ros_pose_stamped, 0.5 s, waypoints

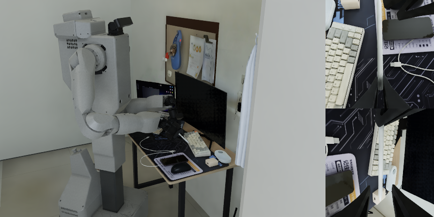R 500 17 145, 42 62 -66, 49 46 74, 35. L 448 117 122, 39 -43 -81, -74 -67 0, 8. Camera 968 -1589 936, -32 88 -34, 94 34 0
right_pose: {position: {x: 0.5005, y: 0.0168, z: 0.1447}, orientation: {x: 0.333, y: 0.849, z: 0.400, w: 0.088}}
right_gripper: {position: 0.0352}
left_pose: {position: {x: 0.4476, y: 0.1171, z: 0.1223}, orientation: {x: 0.869, y: -0.388, z: 0.281, w: 0.124}}
left_gripper: {position: 0.0078}

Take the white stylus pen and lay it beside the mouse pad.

right_pose: {position: {x: 0.4715, y: -0.0327, z: 0.1925}, orientation: {x: 0.339, y: 0.850, z: 0.396, w: 0.085}}
right_gripper: {position: 0.0359}
left_pose: {position: {x: 0.4668, y: 0.1023, z: 0.1135}, orientation: {x: 0.870, y: -0.387, z: 0.280, w: 0.123}}
left_gripper: {position: 0.0000}
